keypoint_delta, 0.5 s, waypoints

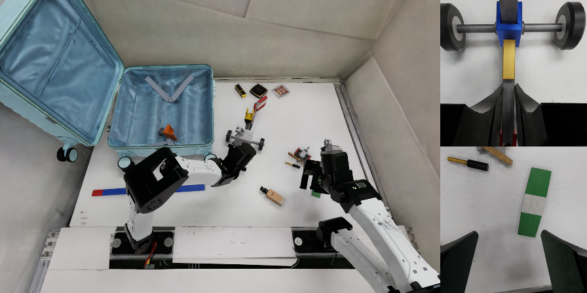R 330 775 305, 9 80 59, 98 2 -18, 81. L 73 822 440, 27 54 79, 95 1 -33, 14. Camera 850, -1 86 51, 100 1 0

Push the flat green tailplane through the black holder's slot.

R503505486527493521528490489 L500500500487500504513500495
